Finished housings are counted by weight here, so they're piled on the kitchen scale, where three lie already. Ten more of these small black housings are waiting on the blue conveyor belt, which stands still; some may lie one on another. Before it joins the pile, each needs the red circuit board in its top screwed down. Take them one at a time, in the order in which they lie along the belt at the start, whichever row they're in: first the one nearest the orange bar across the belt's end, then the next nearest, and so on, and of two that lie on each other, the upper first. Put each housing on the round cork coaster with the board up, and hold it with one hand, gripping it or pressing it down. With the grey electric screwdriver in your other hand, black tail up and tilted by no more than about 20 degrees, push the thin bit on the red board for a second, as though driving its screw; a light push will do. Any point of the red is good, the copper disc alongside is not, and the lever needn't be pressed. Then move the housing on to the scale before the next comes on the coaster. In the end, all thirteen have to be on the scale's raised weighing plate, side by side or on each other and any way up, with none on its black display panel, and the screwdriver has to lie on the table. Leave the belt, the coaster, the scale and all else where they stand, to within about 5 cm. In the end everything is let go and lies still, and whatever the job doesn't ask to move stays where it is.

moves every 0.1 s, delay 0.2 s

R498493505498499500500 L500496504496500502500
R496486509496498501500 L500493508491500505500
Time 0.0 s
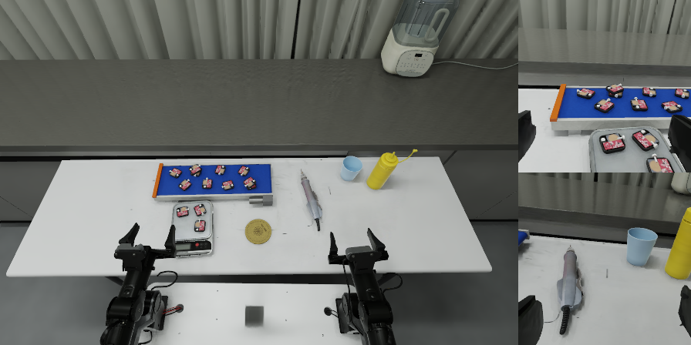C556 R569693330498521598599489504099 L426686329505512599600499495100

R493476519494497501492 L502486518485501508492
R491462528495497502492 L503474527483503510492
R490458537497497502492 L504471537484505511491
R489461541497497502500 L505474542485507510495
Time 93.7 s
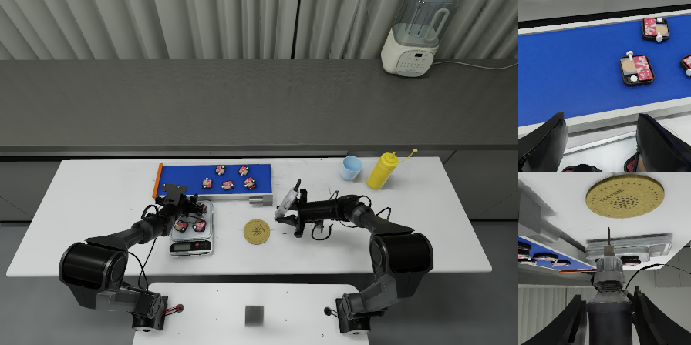C556 R515702347415551515482500402033 L441710372510563577599503485050

L514498521500495500500
L512498517500497501500
L511498516501498501500
L511496517501498501500
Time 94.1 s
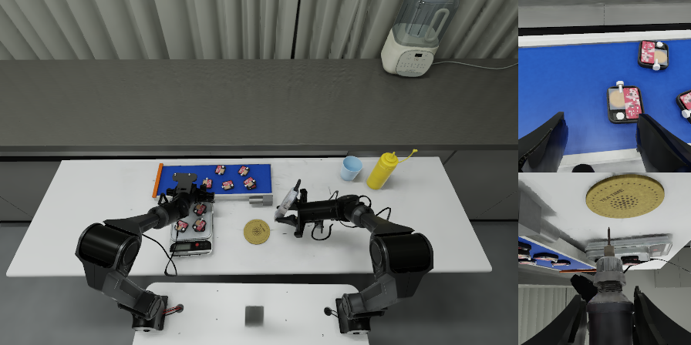C556 R515702347415551515482500402033 L446711380505564577600501492050

L509495515
L507494510
L506494508502499501500
L506494507
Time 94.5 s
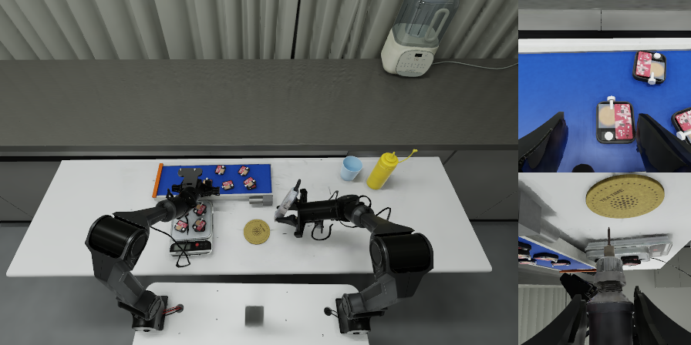C556 R515702347415551515482500402033 L449711385503565576600500496050

L507494508502499501500
L507494508501499501500
L507494508
L506494506501500501500
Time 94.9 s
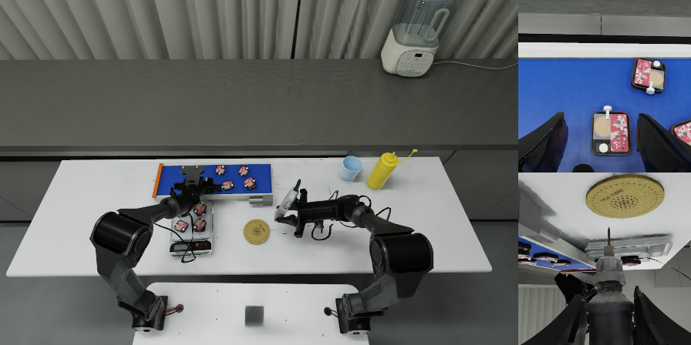C556 R515702347415551515482500402033 L450711388501564577600500498050

L505494503
L505494501
L505494500502502501500
L505493500502503501500
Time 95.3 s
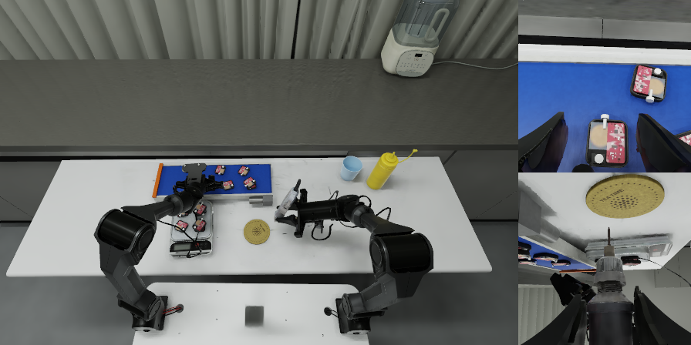C556 R515702347415551515482500402033 L451711389499565576600500501050

L505493500502503501500
L504494500
L503494500
L502495500
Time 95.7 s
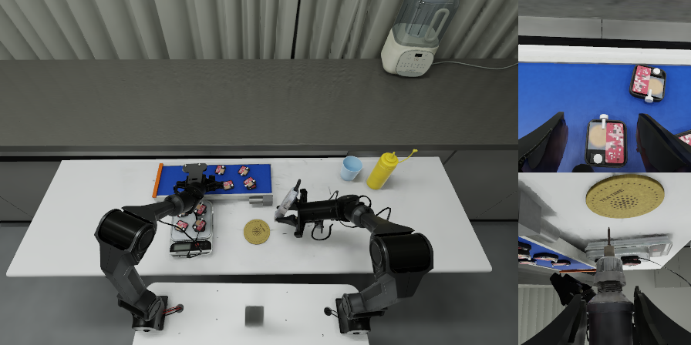C556 R515702347415551515482500402033 L451711389499564577600501500050

L501496500
L501497499
hold
hold
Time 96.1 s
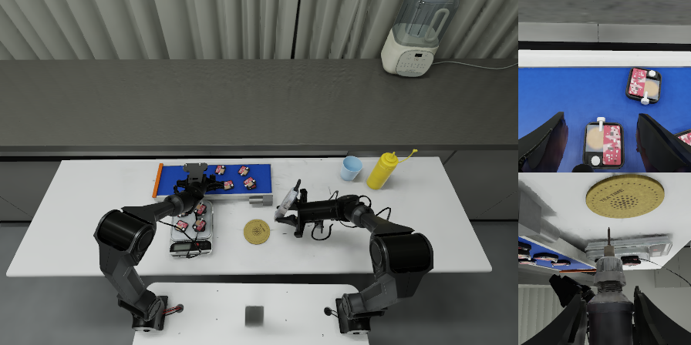C556 R515702347415551515482500402033 L452710389500563577600501499050

hold
L500502499
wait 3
L500516499496499501500
L501530498494499502500
L501528498494499502500
L500524499495499502500
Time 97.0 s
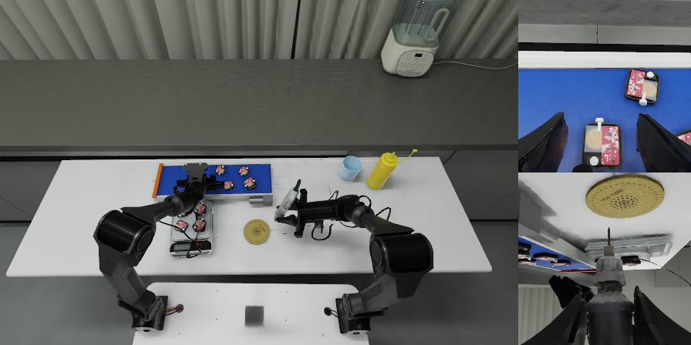C556 R515702347415551515482500402033 L452712389500565576600502499050

L498519501496500503500
L498518501496500503500
L498517502497500503500
L499511503
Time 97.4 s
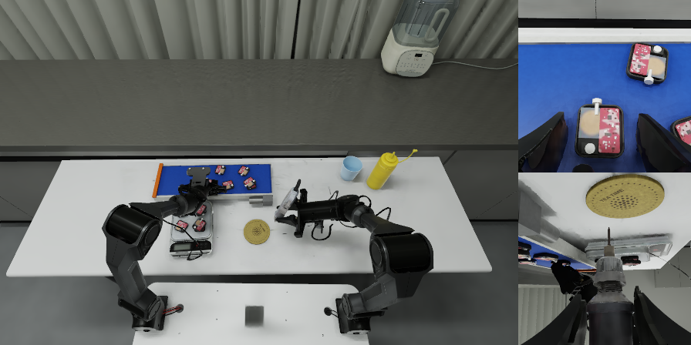C556 R515702347415551515482500402033 L452719388499569572600503499050

L499506503
L499506502499499501474
L498506501499499501474
L498506501499499501485
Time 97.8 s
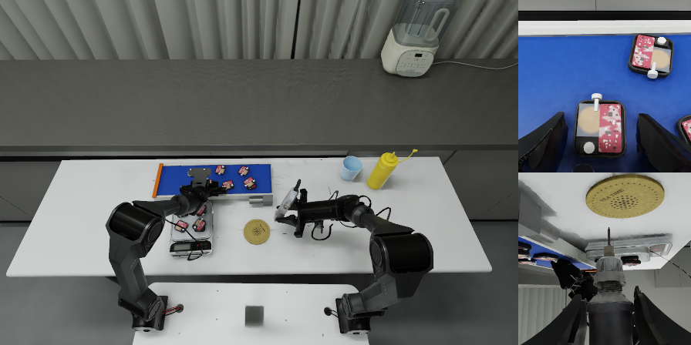C556 R515702347415551515482500402033 L453720388499569572600503499040

L498506501499499501489
L498505501499499501489
L498505500499500501489
L498497499501500500490
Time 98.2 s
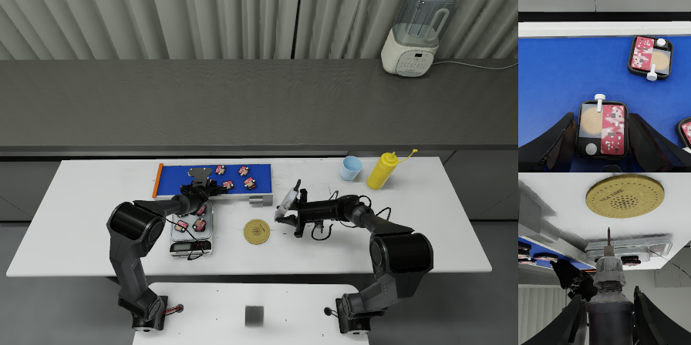C556 R515702347415551515482500402033 L453720389498569572600504499036

L498489499502500499490
L499479499505500499490
L500470499507501498490
L500473499506500498490
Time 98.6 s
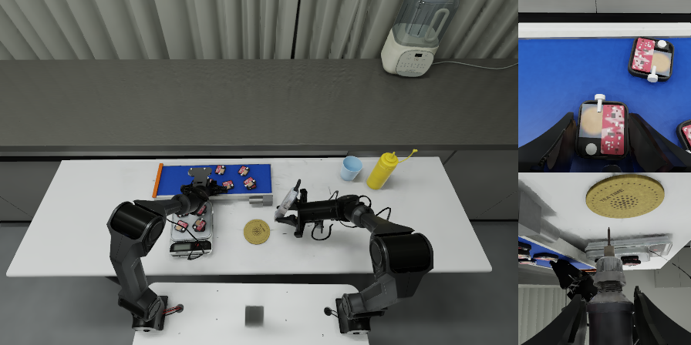C556 R515702347415551515482500402033 L453720389498569573600504499036

L499480500505500498490
L499488500
L499490500
L499490501
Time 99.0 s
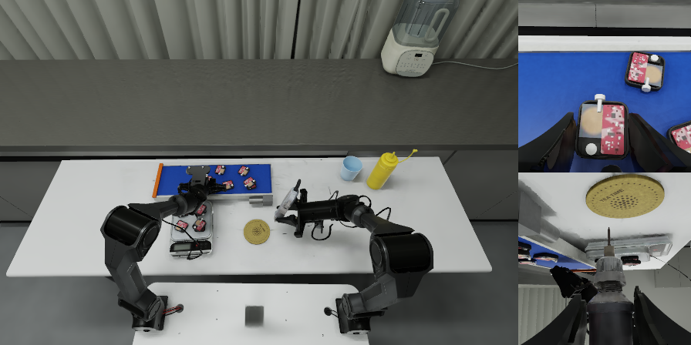C556 R515702347415551515482500402033 L453715388499566575600502499036

L499490501
L500491501
L499495500
L499497500
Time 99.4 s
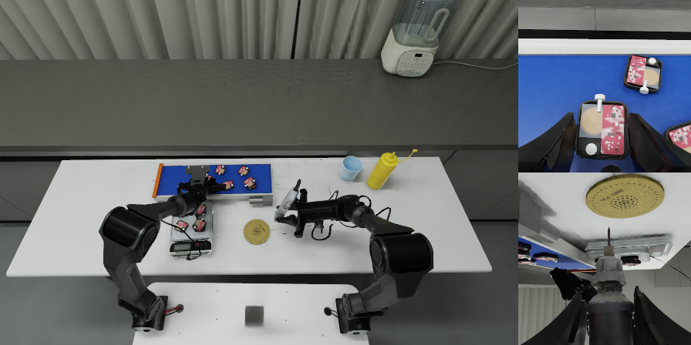C556 R515702347415551515482500402033 L453713389500565576600501499036

hold
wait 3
L509498492500505501490
L519495484500511501490
L528495477499516501490
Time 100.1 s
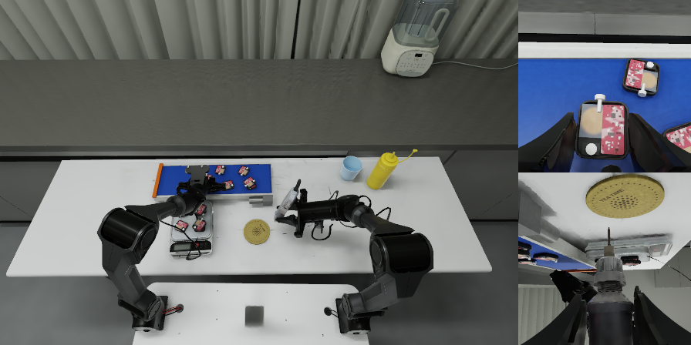C556 R515702347415551515482500402033 L453713388500565576600501499036

L536496472499521501490
L539501470498522501490
L539505469498522500490
L539510469498522500490
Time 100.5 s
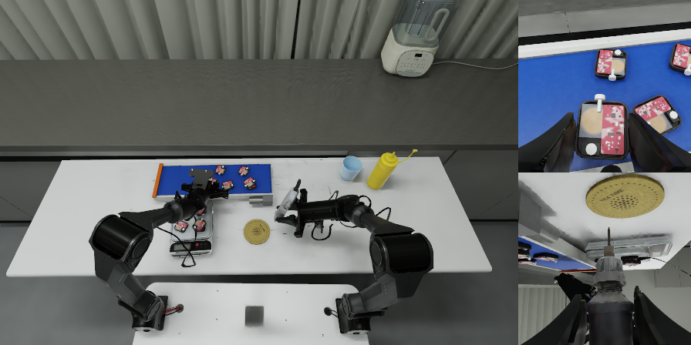C556 R515702347415551515482500402033 L461710380514564575598504479036

L537512469499522500490
L537514469499522501490
L536514470499521501490
L536513472500521500490
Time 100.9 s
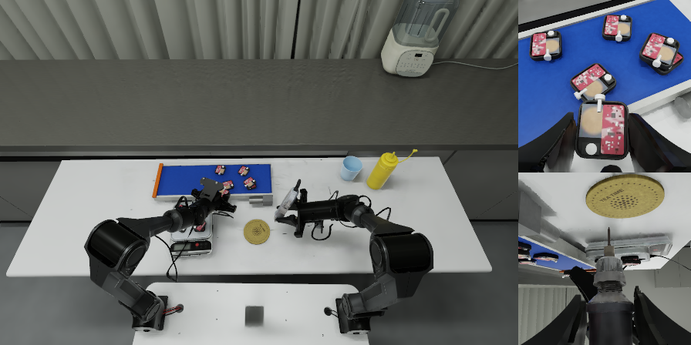C556 R515702347415551515482500402033 L472713370531566568589504455036

L535512473500520499490
R496501500499498500490 L536512474501521499490
R492504499499496499490 L537515473500521499490
R486507498498494499490 L537517472499521499490
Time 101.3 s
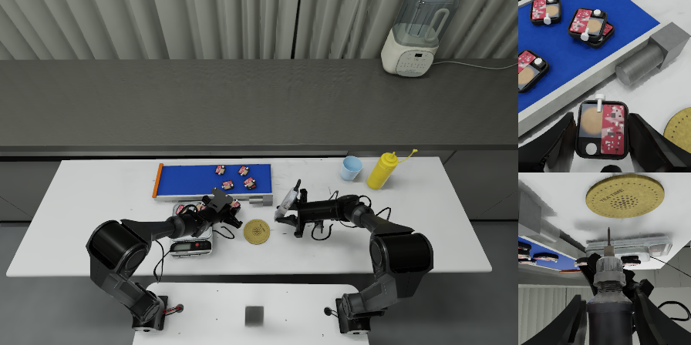C556 R515702347415551515482500402033 L481716360545567559576506435036

R483508497498492499490 L534517473499519499490
R486508498498493499490 L526513479498513498490
R488506498499494500490 L522512483498511498490
R490505498499495500490 L519512485498510498490
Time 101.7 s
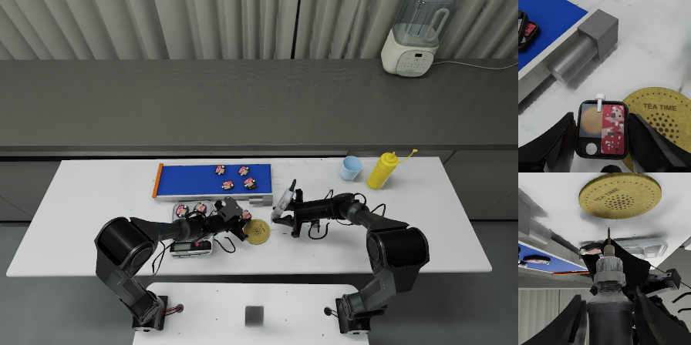C556 R511704346415552509488498401033 L491720352556567549560508420036

R490504498500495500490 L518512486498510498490
R491503499500495500490 L517510488498508498490
R492501499501496500490 L514508491498506498490
R493501499501497500490 L512508493498503498490
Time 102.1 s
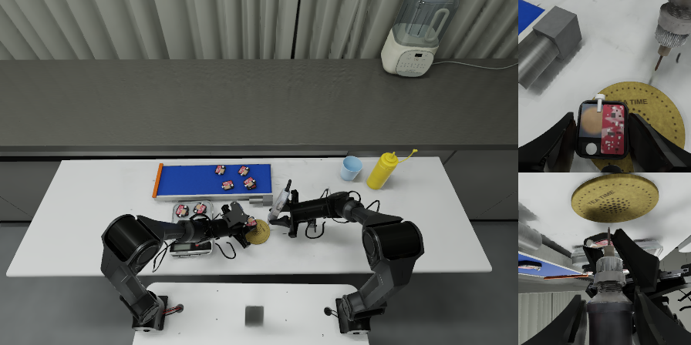C556 R509706346415552506491497400033 L495723348561568541550508414036

R494500498501497500490 L512507495497502498490
R494501499500497500490 L512507495497501498490
R494501500500497500490 L512507496497501498490
R494501500500497500490 L512508496497501498490
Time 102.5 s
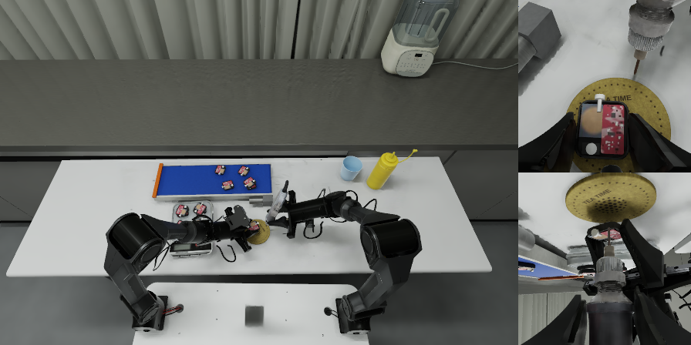C556 R508707345415552504493496400033 L497724346562569538546508411036

R496500500 L510506498498500498490
R496500500 L508504499
R497499499 L507502500
R497499499 L506502501498499497490
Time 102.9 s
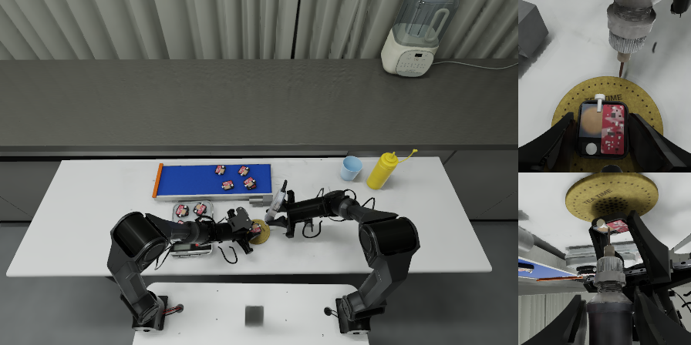C556 R507707346415552504494496400033 L498726345562570536544507411036

R498499499 L506502501498499497490
R499500498 L506502501498498497490
L505501501
L503500501
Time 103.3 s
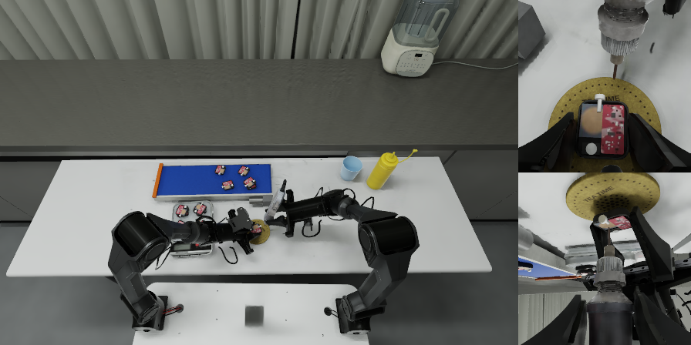C556 R507707346415552503495497400033 L499726345563569536544506411036

hold
hold
hold
hold
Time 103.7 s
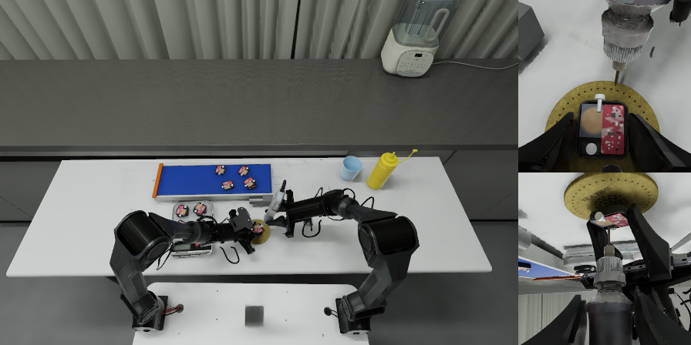C556 R507707346415552502495497400033 L499726345563569536546504411036

R495503498500498500490 L500503500
R490505496499496500490 L500506499499500501490
R489509496498496499490 L500508499
R491510498498497499490 L500507499499501502490
R494510499498498499490 L500505500
R497509501498499499490 L500504500
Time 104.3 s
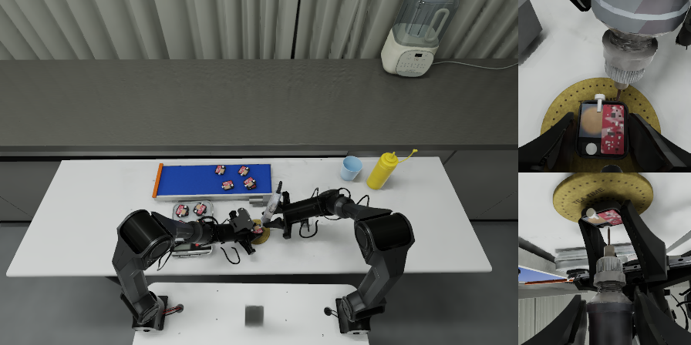C556 R503710344415552497500494400033 L499729345563570535546503411036

R499508503498500499490 L499504499
R500507504 L499503499
R500507503499500499490 L498503499
R500507503498500499490 L498504499
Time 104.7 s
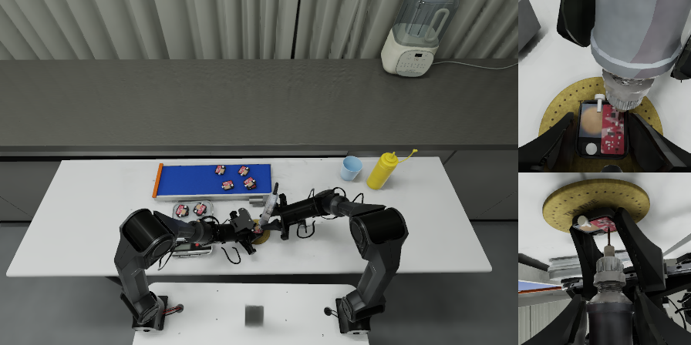C556 R503713344415553494501490400033 L500729345563569535546503411036

R500506503 L498503499
R501506502 L498503499
R502506501 L498503499
R502506501 L498503499
